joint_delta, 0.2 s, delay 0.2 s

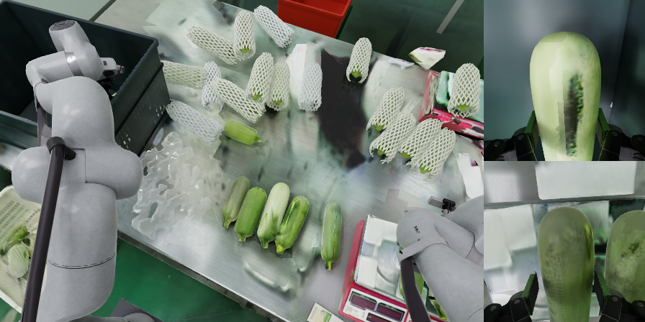R joints -3 10 -9 -127 0 136 -13, 530 -369 151, -1 -2 -100, 5 -100 2, 72. L joints 16 52 35 -67 -27 105 47, 572 708 140, -8 -7 -99, 8 -100 6, 68. Camera 160 -5 1032, 43 20 -88, 42 -91 0

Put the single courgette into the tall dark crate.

R493525504503521527471501 L500500500500500500500459
